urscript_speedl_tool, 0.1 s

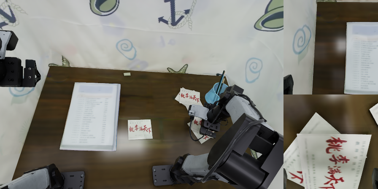R 364 663 228, 3 100 4, 31 -5 95, 98. L -300 397 252, -5 89 46, 100 2 7, 98. Camera 706, 10 87 47, 99 -12 0

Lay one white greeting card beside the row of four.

speedl(in_tool([-0.023, 0.014, 0.022, 0.02, -0.03, 0.07]), a=5) # right
rq_move(0) # right
speedl(in_tool([0.000, 0.000, 0.000, 0.00, 0.00, 0.00]), a=5) # left
rq_move(0) # left
